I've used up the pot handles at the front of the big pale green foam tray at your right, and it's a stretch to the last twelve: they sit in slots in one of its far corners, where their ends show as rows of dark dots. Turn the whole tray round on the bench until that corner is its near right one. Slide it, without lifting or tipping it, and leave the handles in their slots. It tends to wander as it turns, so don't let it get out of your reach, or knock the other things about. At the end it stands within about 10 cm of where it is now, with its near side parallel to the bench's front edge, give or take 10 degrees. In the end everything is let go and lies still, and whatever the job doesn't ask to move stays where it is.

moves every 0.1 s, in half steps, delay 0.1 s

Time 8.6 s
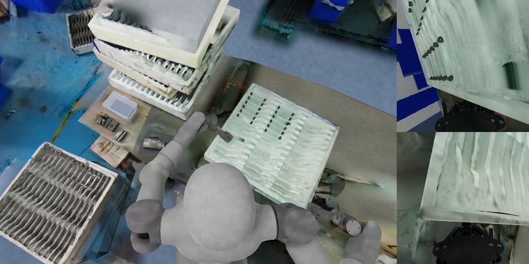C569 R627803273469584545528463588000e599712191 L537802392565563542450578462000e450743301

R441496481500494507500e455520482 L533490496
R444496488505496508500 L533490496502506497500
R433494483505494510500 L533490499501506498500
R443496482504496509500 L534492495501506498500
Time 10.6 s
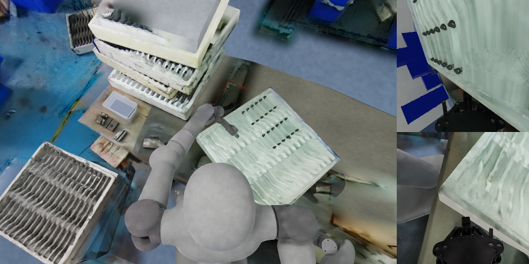C569 R588798253449577539529473592000e574704180 L544796403564561547445579472000e462729310

R534416521 L467424469509486505500
R521450512 L483454474506494501500e434502493
R504488500e500500500 L499486486e480494502
R498500503e491512499 L500500493
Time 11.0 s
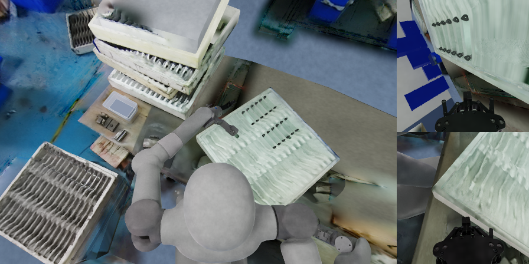C569 R593786255449578537528474592000e580695180 L539786400559560554446579472000e445732309

R498498511 L503496495
R499500506 L502500497
hold
hold
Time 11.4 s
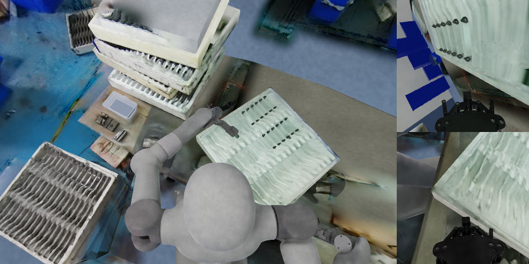C569 R592786256449578537528474592000e580696180 L539785399559559554446579473000e444732309

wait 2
R516496516499494495500 L494494482493496496500
R532494536498490492500 L490486466488492493500
R551490559500484488500 L483478447485488486500
R563490573500482484500e581538532 L481474435483484482500
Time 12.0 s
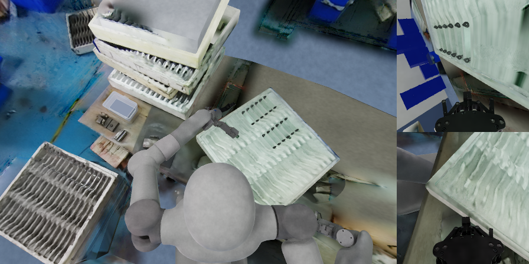C569 R597785261451580534523474594000e586698182 L538784394559561553450579466000e440734306

R572492586500478481500e593540547 L475482422478484482500
R578494596502476480500 L474486415476484481500
R580496595501476479500 L471494412477482479500
R580498595499476478500 L474498412477482479500
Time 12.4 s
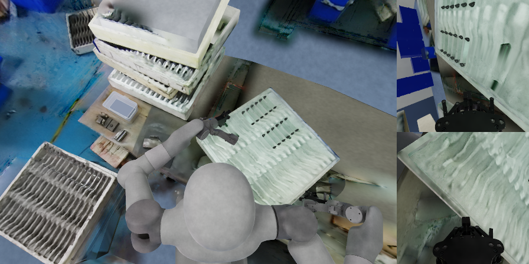C569 R612784277458586527506473596000e604704192 L532780378560561552466578448000e429739298

R580498595501476479500 L472502411476482481500
R579496597501476479500e588486598 L472500411476480481500e465536426
R580498595498476480500e581476605 L472502411476480481500e467536419
R579500594498476480500 L473502409476482478500
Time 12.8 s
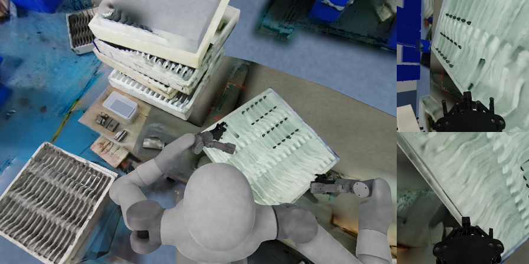C569 R629784296467592520486474596000e622704210 L527780360562561550485571431000e420746284

R579500594499476478500 L471500412477482479500
R578498596499476478500 L471502412476480481500
R578500596500476481500 L472506411475480480500
R578502596498478480500 L472508411476482481500
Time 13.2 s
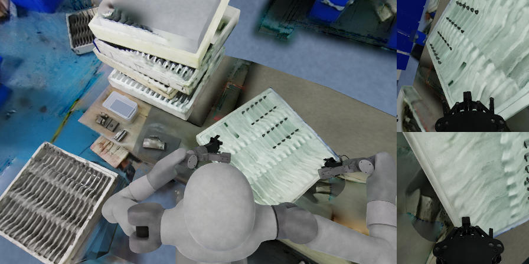C569 R645784314478596514467479592000e633699233 L521780342564560548506559419000e413749267

R579508594499478478500 L470516414476482481500
R577514593499476478500 L470520414476480481500e480494390
R572518578495478481500 L471522420478482482500e484488395
R565520570494480482500 L478522424478484482500
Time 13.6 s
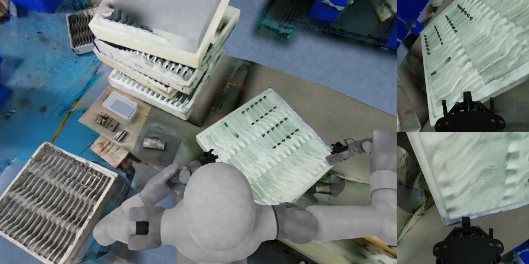C569 R661786333489599513450484585000e636692258 L515782325566559547524543413000e408749248

R551518554495486485500 L478520443484486488500
R540518538494488487500e466496596 L485514456486490492500
R522512518495494492500e477494558 L491506476493496496500
R509500505496496495500 L496502495
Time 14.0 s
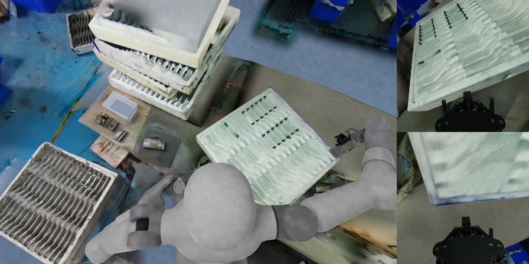C569 R671789344497599510442490581000e631689279 L512786314567559546534530411000e405745235

hold
hold
hold
hold
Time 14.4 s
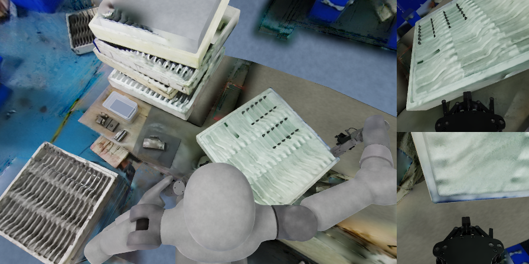C569 R671789344498600509441491580000e629689282 L512786313567558546535530411000e405745234

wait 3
R502520501 L500522500
R498538499503502499500 L503544502502498501500
R495552492 L507558500501498503500
R492552493 L511560497501500503500
R489548491e489508522 L513554501
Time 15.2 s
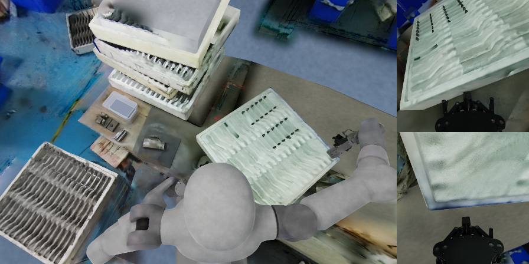C569 R671796344498599511441490580000e629692283 L512795314566558548535532412000e407747234

R487542487 L517544506
R482522487 L522522511
R477508488 L525508513
R487500483501504503500 L519500523504504505500
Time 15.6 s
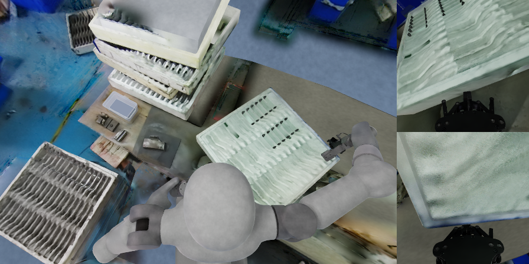C569 R668803343498599510441491580000e628692285 L516802316565559548535532412000e411750235

R495498478501506505500 L511500528507506509500
R503500464503512507500 L509496547510512511500
R504502451501514510500e513484466 L509498559512516512500
R498504441503516511500e516484454 L510490576516514512500
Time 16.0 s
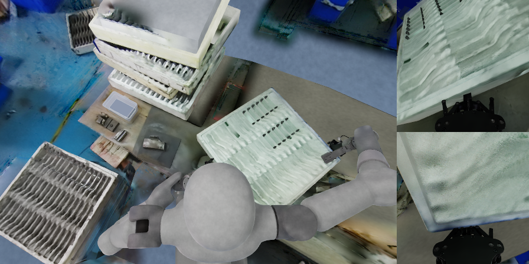C569 R668802338496599513446487583000e631690279 L517803322564561546527538412000e414753242

R495502443505516508500 L515488577516514512500
R489502463503512507500 L514486550510510506500
R484502465504512509500 L517486550511510504500e521510536
R486502454504512509500 L518490560514512508500e526510546
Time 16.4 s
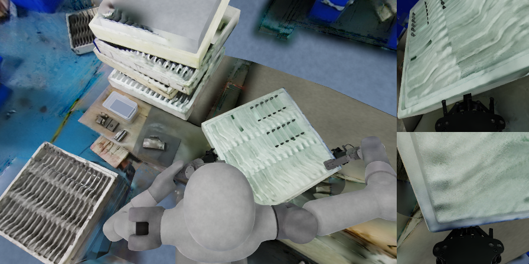C569 R669802329495599515455484588000e634688269 L518803335562563546517547414000e416754254

R484504465503510511500 L516488547510506503500
R483502466504510512500 L516488547511508504500
R483502455505512510500 L523490558515512507500
R479504469505510510500 L523488544511508504500
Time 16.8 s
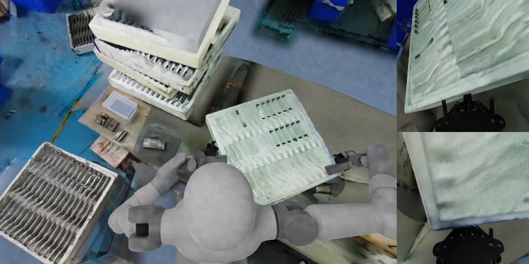C569 R669802321493598517462481591000e636692256 L519803346561563548509555417000e420755261

R474502473507512511500 L524488542512508503500
R475500459505514510500e484558414 L528490554514510504500
R476504469505510510500 L526488539511508502500
R474504470505510510500 L529486536512508500500
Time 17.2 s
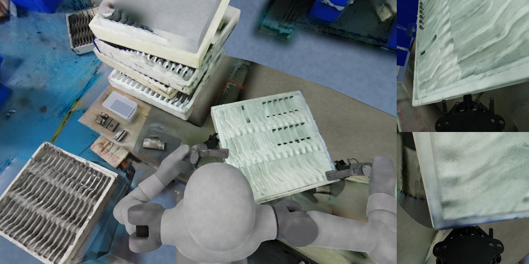C569 R667802314491597520471478593000e635702241 L521803356560562551504561421000e423755269

R471502459505514510500 L536490549515510502500
R466506447507518511500 L548486559518512501500e543500545
R464506443504516512500 L555482564519512500500
R458506446504516512500 L551486552514510499500
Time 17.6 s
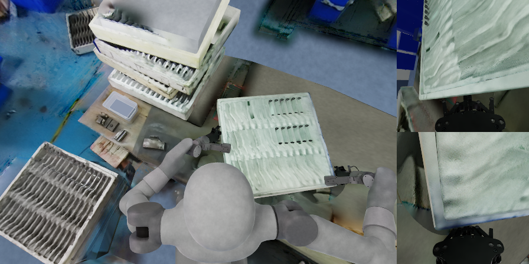C569 R663802306488596526484472595000e631708227 L524802369561558555498570428000e429755276

R459504452506516513500 L552486550513510501500
R457502451508514514500 L555484547514510499500
R456502453508514514500 L558486544515512498500
R452502455509516512500 L558488544513512498500
